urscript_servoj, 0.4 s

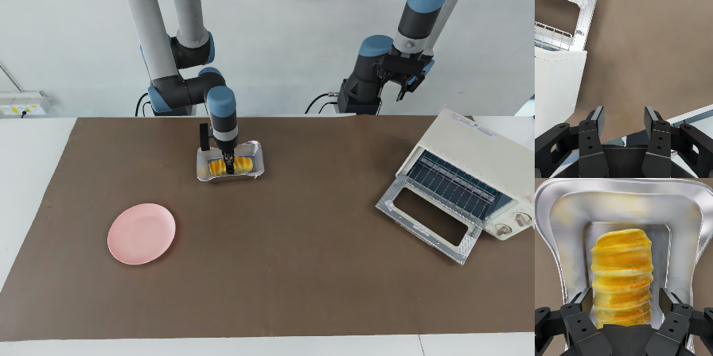R joints -162 -74 125 -141 -90 101, 400 -138 33, 0 0 -100, -99 -12 0, 73. L joints -215 -110 113 -90 -88 -11, 355 342 299, -3 6 -100, -41 -91 -5, 45. Camera 1043 -41 890, -56 3 -83, 3 100 2
servoj([-2.8245, -1.2952, 2.1762, -2.4525, -1.5727, 1.7676]) # right
rq_move(35) # right
servoj([-3.7494, -1.9193, 1.9726, -1.5662, -1.5282, -0.1833]) # left
rq_move(120) # left

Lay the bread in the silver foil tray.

servoj([-2.8231, -1.3380, 2.1613, -2.3952, -1.5729, 1.7677]) # right
rq_move(39) # right
servoj([-3.9270, -1.5014, 1.7274, -1.5117, -1.5962, -1.0045]) # left
rq_move(158) # left
